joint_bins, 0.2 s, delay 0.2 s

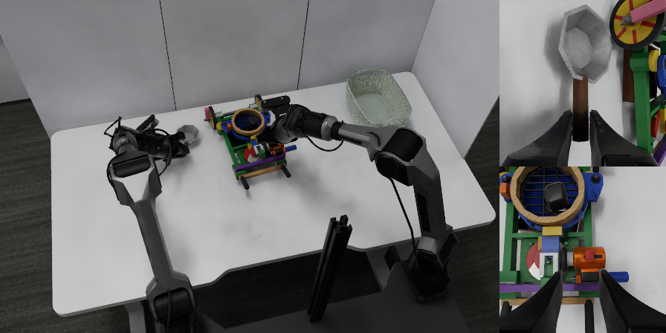R joints 42 116 -91 -25 46 48, 416 -29 136, 50 6 -86, 11 -99 0, 32. L joints 12 134 -95 -55 58 38, 494 227 42, 24 -66 -71, -2 -74 68, 14. Camera -433 230 1231, 57 -12 -81, -21 -98 0

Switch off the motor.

128 128 128 128 128 128 83 128 130 127 127 128 129 0
